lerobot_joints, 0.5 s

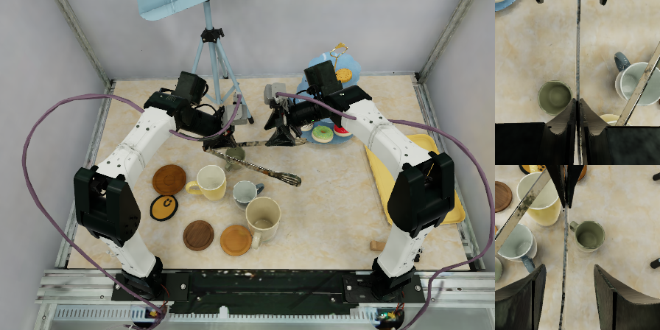R joints 25 102 93 -42 -55 -49, 347 -10 218, -2 90 -44, 100 4 3, 46. L joints -20 98 89 -55 45 56, 337 84 186, 6 -77 -64, -100 -6 -1, 4. Camera -160 12 950, 49 4 -87, 1 -100 -4
{"right_j1.pos": 24.8, "right_j2.pos": 102.1, "right_j3.pos": 92.8, "right_j4.pos": -42.1, "right_j5.pos": -54.9, "right_j6.pos": -49.1, "right_grip.pos": 51, "left_j1.pos": -20.2, "left_j2.pos": 97.8, "left_j3.pos": 89.2, "left_j4.pos": -55.4, "left_j5.pos": 44.5, "left_j6.pos": 56.5, "left_grip.pos": 4}

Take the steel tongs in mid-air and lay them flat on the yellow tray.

{"right_j1.pos": 24.5, "right_j2.pos": 103.8, "right_j3.pos": 89.8, "right_j4.pos": -40.4, "right_j5.pos": -55.8, "right_j6.pos": -49.6, "right_grip.pos": 51, "left_j1.pos": -20.6, "left_j2.pos": 98.0, "left_j3.pos": 89.7, "left_j4.pos": -56.8, "left_j5.pos": 46.1, "left_j6.pos": 56.5, "left_grip.pos": 0}
